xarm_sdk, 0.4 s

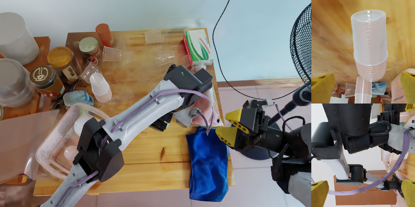R 259 -161 224, 30 95 2, -4 3 -100, 87. L 354 13 93, 21 33 -92, -93 34 -9, 82. Camera 45 10 795, 43 1 -90, 3 -100 0
right.set_servo_cartesian([258.6, -161.3, 223.7, -88.8, 2.8, -17.4])
right.set_gripper_position(786)
left.set_servo_cartesian([353.5, 13.4, 93.4, -174.5, 22.6, -108.1])
left.set_gripper_position(739)

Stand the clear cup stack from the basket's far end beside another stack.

right.set_gripper_position(794)
left.set_servo_cartesian([358.5, 32.7, 51.0, -179.2, 25.4, -106.4])
left.set_gripper_position(737)
